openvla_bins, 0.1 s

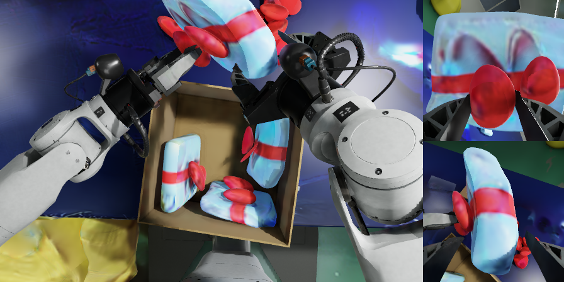R 69 -126 554, -38 -59 71, 84 -54 0, 80. L -32 -152 641, 78 -63 5, 31 32 -89, 47. Camera 1098, -6 2 -100

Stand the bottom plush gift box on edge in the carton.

126 124 133 128 127 128 207 128 128 128 128 128 128 14
